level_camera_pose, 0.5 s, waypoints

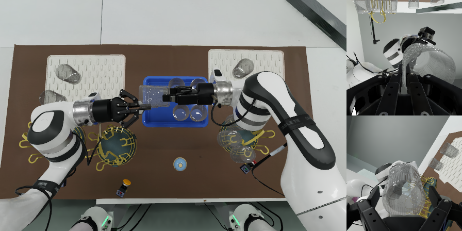R -26 540 132, -100 -1 -2, -1 89 46, 87. L -77 539 90, 100 0 10, -10 0 100, 8. Camera 856, 2 99 12, 100 -2 0
R494635283400499498499589546087 L481635272600500510490500600008

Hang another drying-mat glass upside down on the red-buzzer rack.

R493635283400500497499589546087 L481635272600500509491500600000
